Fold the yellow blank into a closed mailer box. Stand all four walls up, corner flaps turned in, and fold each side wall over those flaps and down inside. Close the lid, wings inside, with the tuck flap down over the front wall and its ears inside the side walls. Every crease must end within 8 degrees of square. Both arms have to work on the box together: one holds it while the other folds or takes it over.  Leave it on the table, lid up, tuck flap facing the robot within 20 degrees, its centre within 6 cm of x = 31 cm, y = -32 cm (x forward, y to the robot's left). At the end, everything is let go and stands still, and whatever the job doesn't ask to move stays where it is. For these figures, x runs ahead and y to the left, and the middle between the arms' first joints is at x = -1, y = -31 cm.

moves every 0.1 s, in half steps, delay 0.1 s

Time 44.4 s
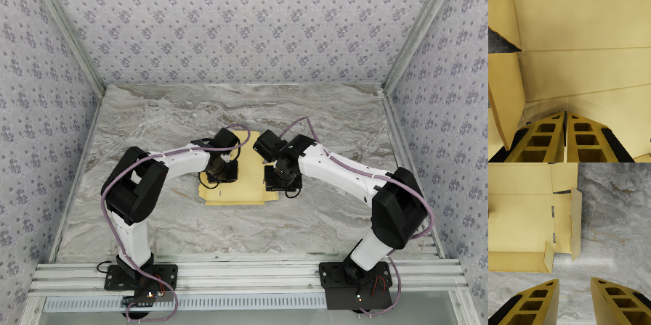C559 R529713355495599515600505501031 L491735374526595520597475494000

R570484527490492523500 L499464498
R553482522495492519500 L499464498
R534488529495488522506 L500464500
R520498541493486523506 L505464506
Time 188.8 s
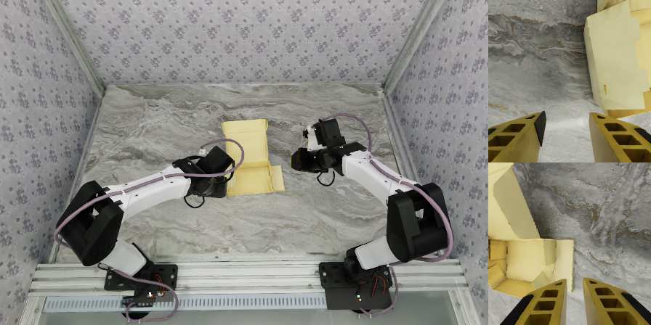C559 R543715378457582537590542512013 L479721360507592539600496492039

R469476563502460560500 L546488532520476509500
R461474564503462562500 L520480525518482506500
R463474537503470546500 L501476520517488505500
R460476530504472543500 L501474517515492503500
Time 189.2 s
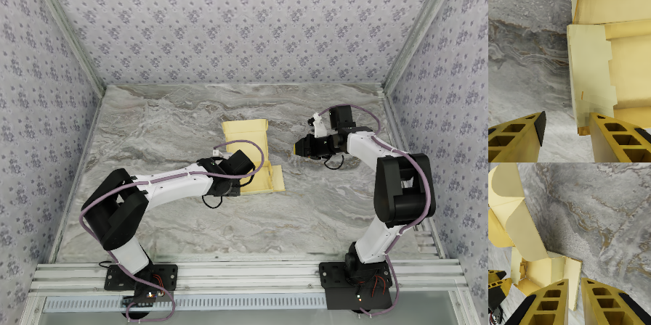C559 R543716390434570527575563521010 L486723362500590543600499501039

R457478524502476542500 L502474516512496503500
R461484531500478541500 L504476515512496503500
R472490517499484531500 L506478511510498503500
R473488508500486528490 L503484508507500502500
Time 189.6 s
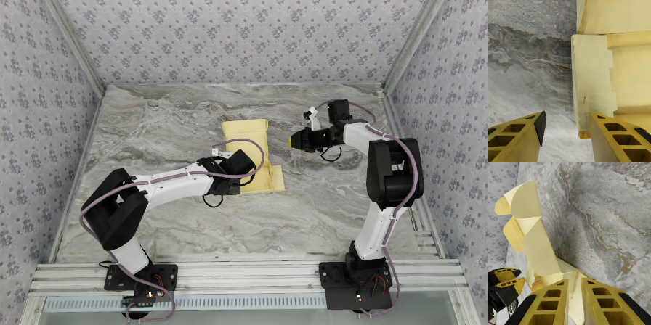C559 R538716396421558520561574527010 L486722364498589546600500503039

R474484506500488526490 L501492504
R473486508501488524500
R474490506500490523500
R474492503499490521500
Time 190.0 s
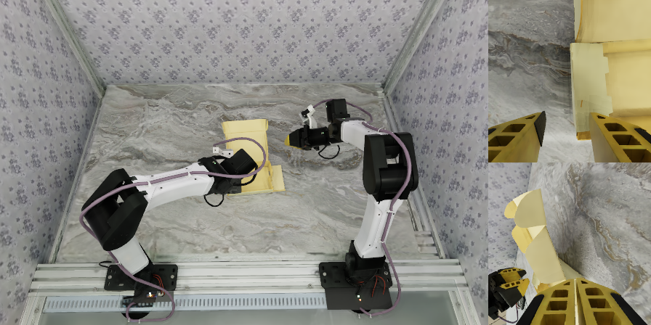C559 R535716398415551516553580530000 L486720364497588548600501504039

R474490503497490522500
R474490506497490522500
R476490501496492521500
R482488496495494517500
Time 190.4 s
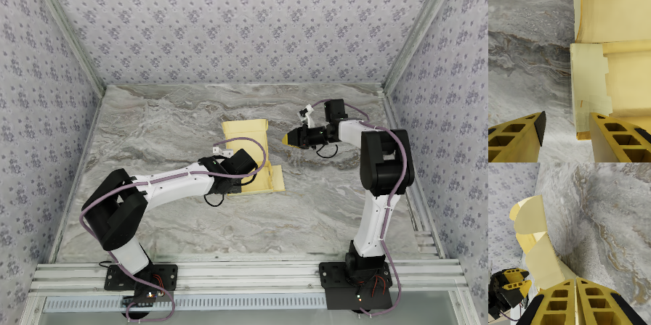C559 R534717400412546514548582531000 L487720364497588548600501504039

R484486492497494512500
R485486491496494511500
R487488493497494510500
R487490490495496509500
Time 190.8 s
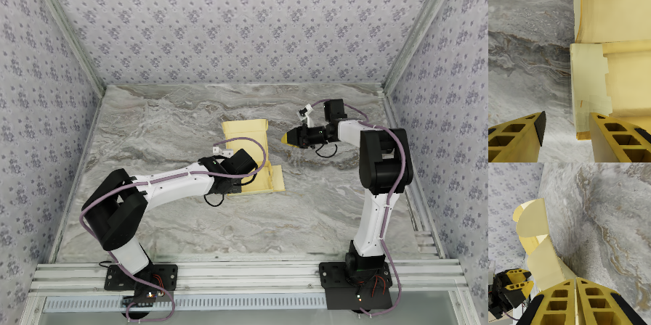C559 R533716401411543514545583532000 L487720364497588548600501504039

R490494490495496507500
R491498492497498505500
R492500493
R495502494
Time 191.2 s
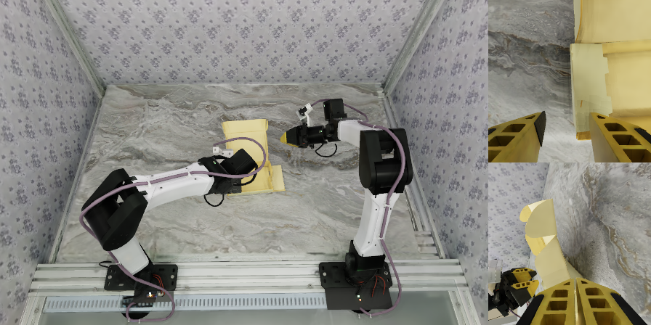C559 R532715400409540512542585531000 L487720364497588548600501504039

R499506496
R502506496
R502508496
R502508496
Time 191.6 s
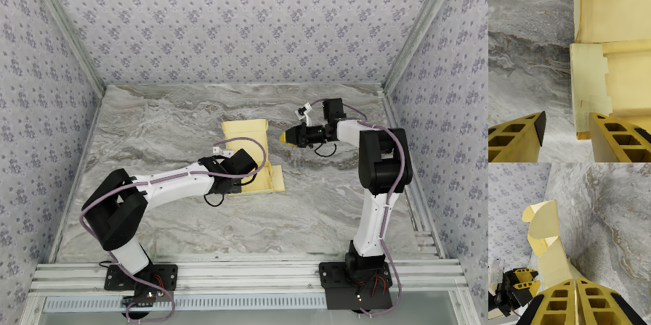C559 R531714400409540512541585532000 L487720364497588548600501504039

R501508494
R502506496
R502504496
hold
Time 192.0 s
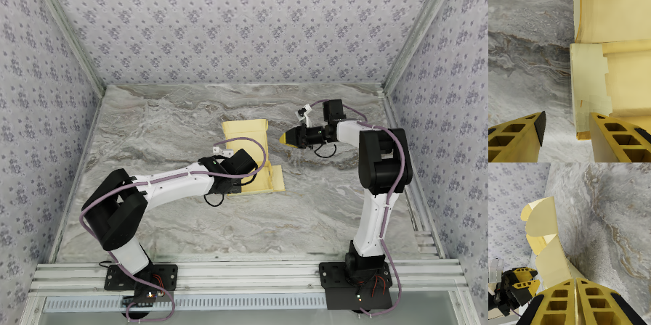C559 R531715400409540512541586531000 L487720364497588548600501504039

hold
hold
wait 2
R521486494502504486500 L504488489508500497495
R539472485503510472500 L505478481516502495495
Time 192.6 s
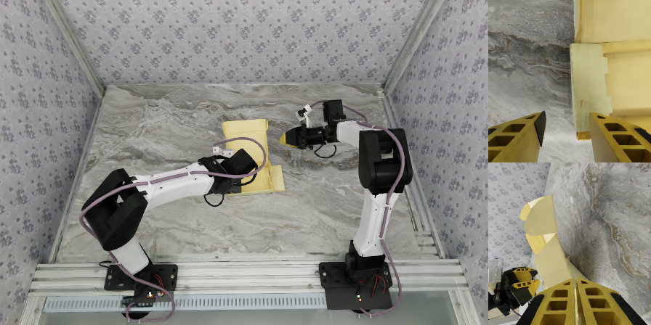C559 R531715400409540512542586531000 L487720364497588548600501503039

R549458469505514458500 L506472469523502494492
R551436455510516451500 L501470463529502495495
R539434443512518447500 L502478468533498494492
R525448435508518445500 L505486471535496493494
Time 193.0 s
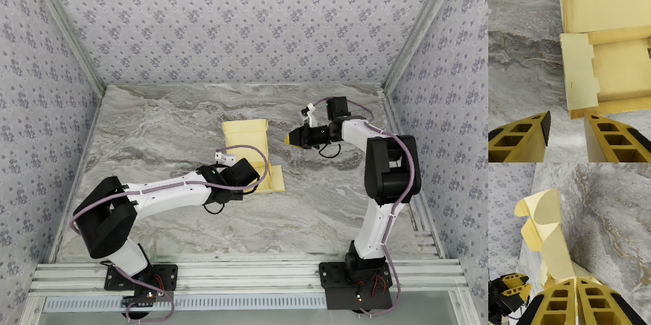C559 R536710396417553518556577530000 L489717358502585553600500497029

R502472429504520443500 L507498477537494491492
R487486429501522443500 L509504480537492489494
R477498436501526443500 L511508488538492487492
R477500449502530445500 L512510493539492485495
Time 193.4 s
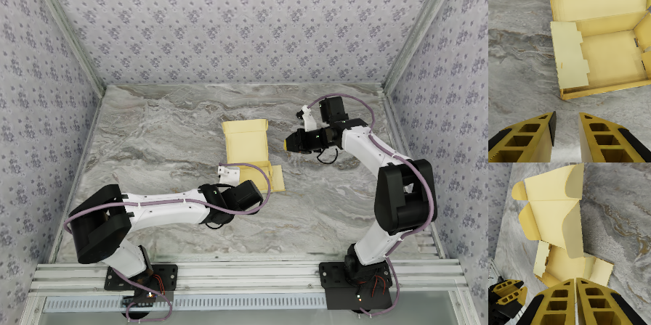C559 R531704383435572525576557531000 L492720351505577564600499493017

R477508462505532445500 L514516502540492483492
R479514471506534444500 L515522506539492485494
R482520484511536443500 L516530513540494486494
R479520496514536443500 L514536517538494487500
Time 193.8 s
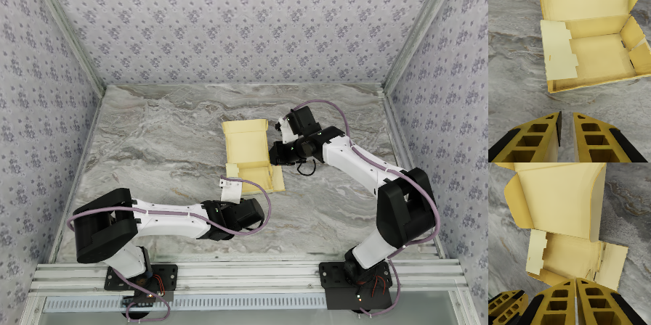C559 R522707375453584528588540527000 L495723349509568573600496492008

R481526515516538444500 L512534521538496487492
R483534524516538444500 L514528527540496486495
R491540527517534451500 L509510524531496488500
R495540529518530458500 L504496518525496490500
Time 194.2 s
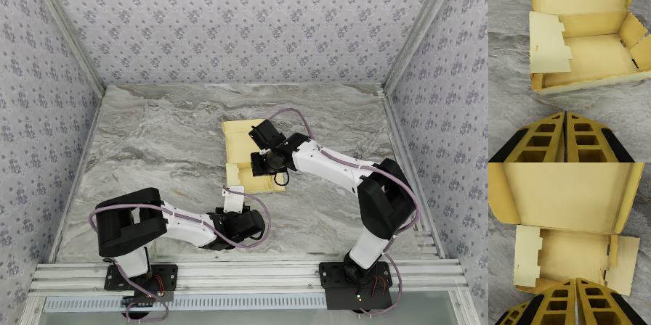C559 R512715372478592533597516520000 L497731351511558581599494491000

R505542532515524470500 L499486511518496491500
R508542532515518480500 L492492506515496496500
R509522531514514489500 L484500502511496501500
R505516532515510493500 L482504499508496504500
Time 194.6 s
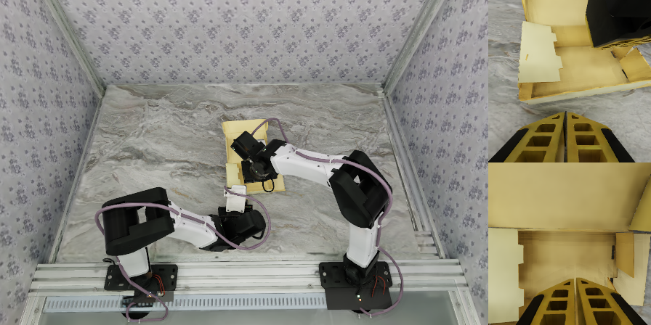C559 R511726373493593535599503513000 L499729353514552584599489490000

R507520525513508494500 L484506500505496503500
R509520521512506493500 L492504499
R512524516509506493500 L494502499
R509522518511506494500 L497502500
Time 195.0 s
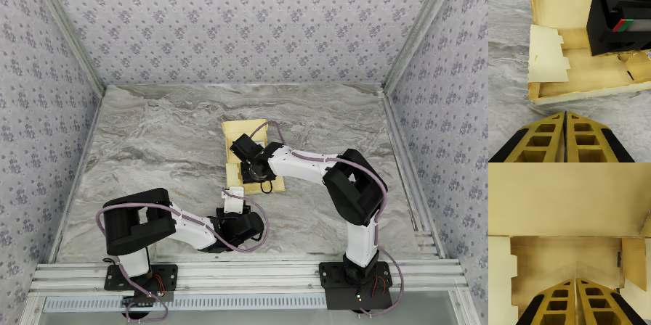C559 R510730375493593536599503512000 L497729353512549586599491491000

R509522518511506494500
R511516517511506494500
R511514517511506494500
R509512518511506494500
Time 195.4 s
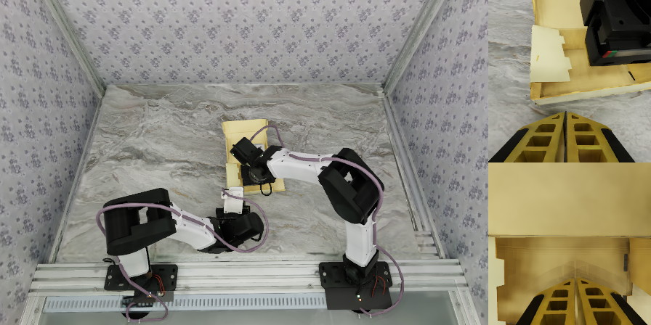C559 R510733375493593537599503512000 L497729353512549586599491491000

R509514518511506494500
R511510517509506493500
R512510516509506493500
R512510516509506493500
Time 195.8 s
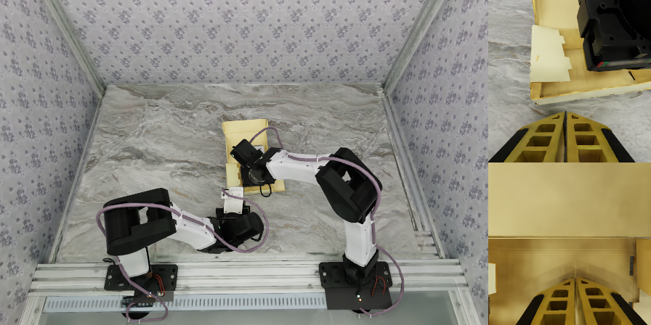C559 R510735375492593537599504512000 L497729353512549586599491491000

R514508514509506493500
R514508514508506491500
R514508512508506491500
R516508510508506491500
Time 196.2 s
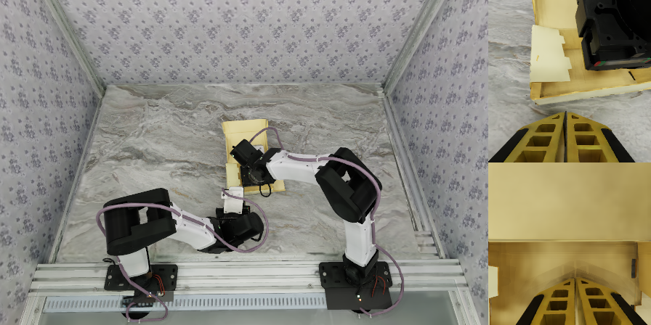C559 R510735375492592538599504511000 L497729353512549586599491491000

R516508510508506491500
R516508510508506491500
R516508510505504491500
R516508508504504492500
R514508504502502493500
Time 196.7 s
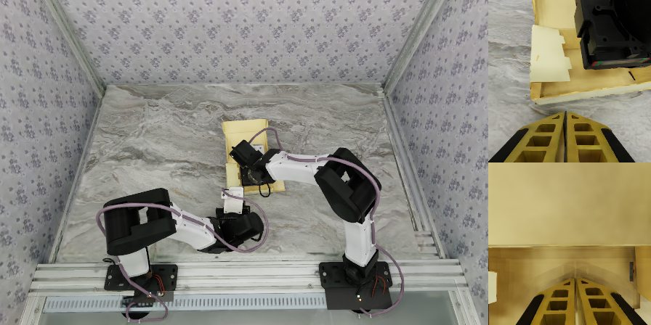C559 R510735377493591541599503510000 L497729353512549586599491491000

R514508502501502494500
R512508498
R510508497
R510508497
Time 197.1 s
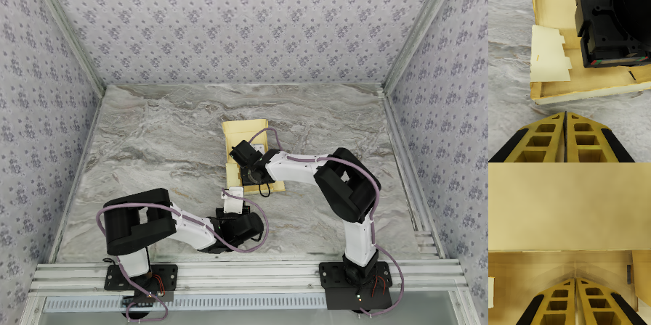C559 R510735377494590543600502510000 L497729353512549586599491491000

R509508495
R509508495 L501500514503500500500
R508508494 L501500527504502499500
R509508495 L503500526
R509508495 L504494528506502498500
R509508495 L505492522508504497500
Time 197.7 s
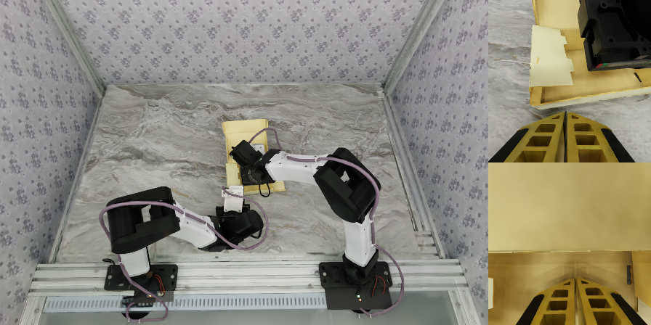C559 R510735377494590543600502510000 L497730355511549586599492492000

R508508494 L503494520506504498500
R508508494 L502494522
R508508494 L501496517
R508508494 L502496512
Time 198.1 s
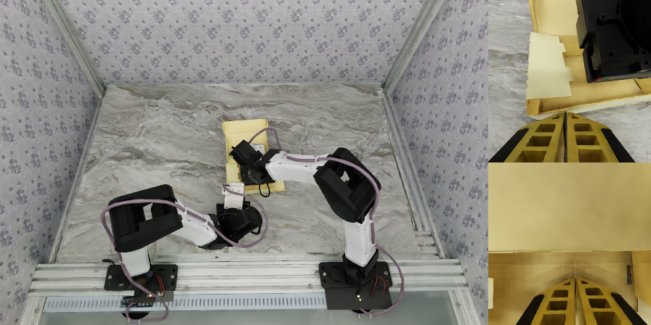C559 R510735377494590543600502510000 L497730358512547587599492491000

R508508494 L501498507
R509508495 L501498504
R509508495 L499498506
R509508495 L499498506
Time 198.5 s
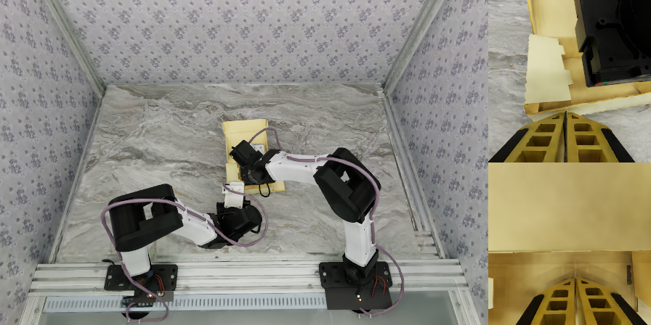C559 R510735377494590543600502510000 L497729358512547587599492490000

R508508494 L500498500
R508508494 L501496492
R508508494 L503496485
R509508495 L502494480
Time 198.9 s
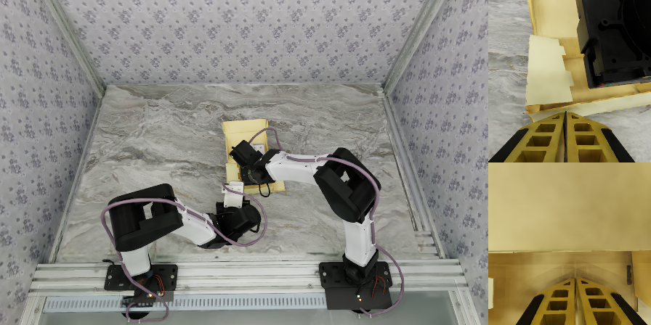C559 R510735377494590543600502510000 L497730359513547588599492490000

R509508495 L501494479
R509508495 L499494483
R508508494 L496494488
R508508494 L494492492
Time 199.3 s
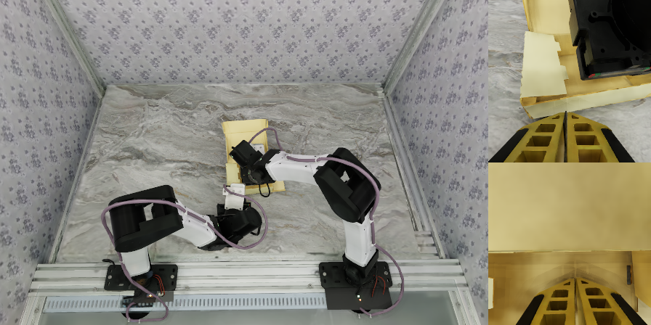C559 R510735377494590543600502510000 L498730357514547587599491488000

R508508494 L494492492
R508508494 L494492492
R508508494 L494492492
R508508494 L493490495
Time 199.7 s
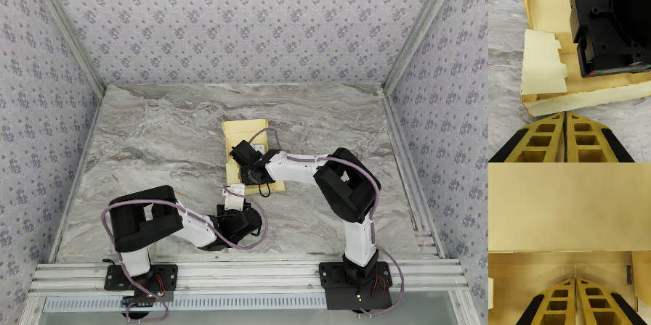C559 R510735377494590543600502510000 L498730356514548587599492489000

R509508495 L493488498
R509508495 L496488501
R509508495 L498488501
R508508494 L498494501
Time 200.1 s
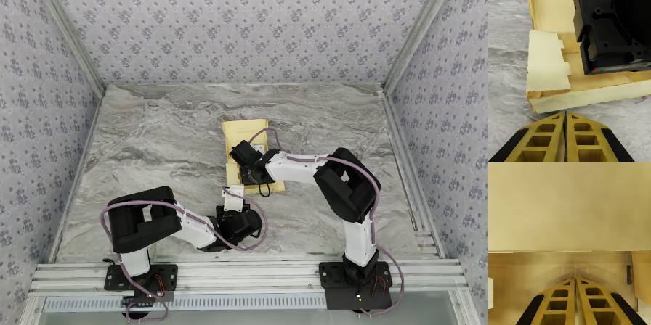C559 R510735377494590543600502510000 L497730356513547587599492490000

R508508494 L500498500
R508508494
R509508495
R509508495
R510496490 L498494488
R509486483 L496490475
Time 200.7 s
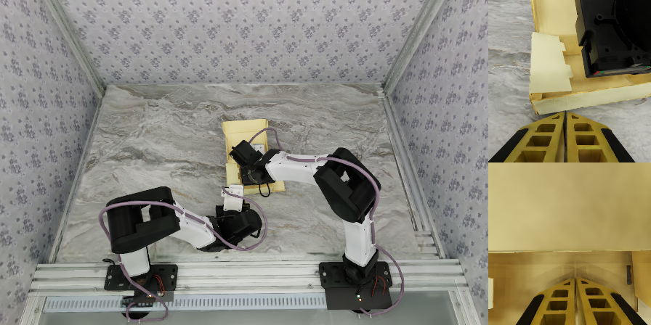C559 R510735377494590543600502510000 L497729356513546588599492490000

R511456478 L481484477489500493514
R513428474 L468482482478500489508
R510424474 L467490491478500492505
R508398491499496506500 L472500494474502493500
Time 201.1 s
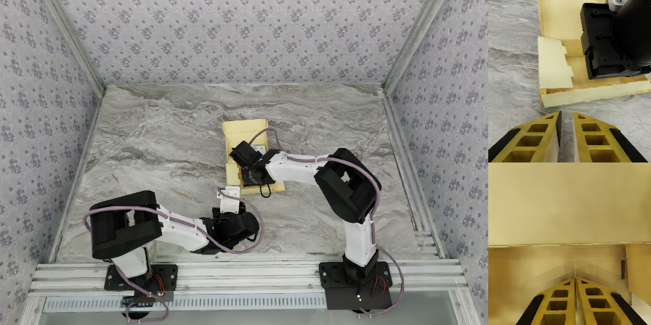C559 R513735376498591541600498509000 L495724352516547587599486490008

R500372516502494516500 L473512496471506495500
R496352534506492523500 L469512496467506493500
R492368532506490523500 L481510495474506493500
R489388544506488523500 L486508496473508491510
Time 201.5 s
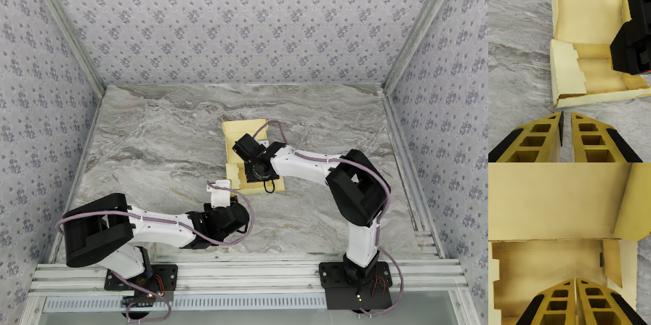C559 R515726377497591540600499509000 L490721353518554582598480492006

R484408554502484522500 L486510498471510492510
R480408575501484524500 L480504503467508491506
R479422563502484522500 L490504500474510493500
R474448561499482521500 L497506500474512493506
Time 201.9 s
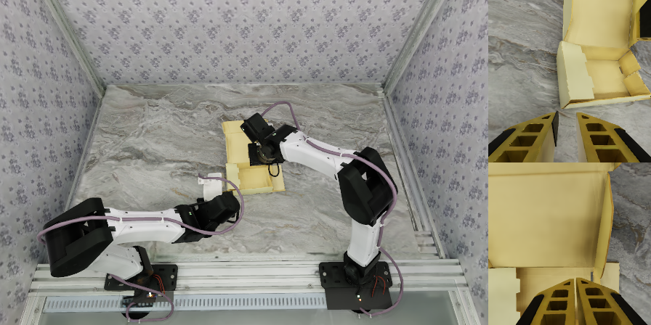C559 R516715389490590543599507510000 L486719355521561576596473496016

R470468559496480518500 L504502505473514491506
R464468577497480522500 L501492514470512488500
R470460565501484520500 L512486511477514487500
R475454536502486519500 L522476521475516481506
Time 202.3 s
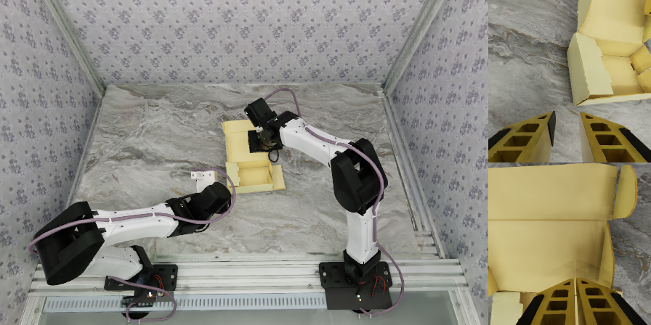C559 R514717397485591540599510513000 L482720356522568570596471499021

R475452510502486516500 L525476529470518478506
R474452503503488513500 L526474543464516475509
R478450505504490512500 L535480544462518471506
R478450505504490512500 L539496523468520479500
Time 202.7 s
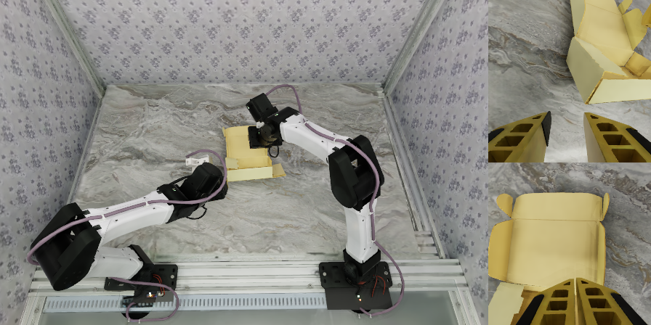C559 R514717399483591539598512515000 L481716362528574562592462503031

R479450506504490512500 L540510515468522482506
R481456505504492512500 L540510512469522481506
R490468503503494508500 L537506524472518481500
R497478500 L533500519479516483500
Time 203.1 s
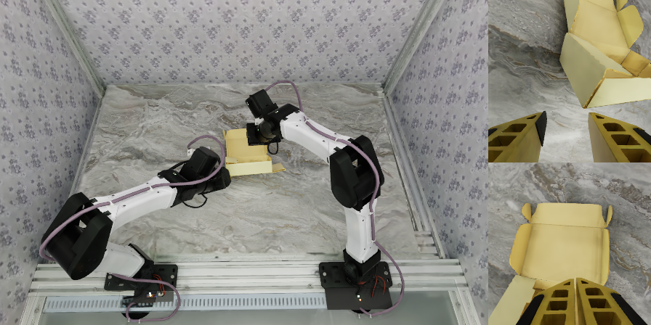C559 R511714400479590539597515518000 L483717366535579550590456506038

R501480502 L536500513482516484505
R502480503 L534502511485514484505
R502482503 L532504515483512485500
R502482503 L531504519482512484500
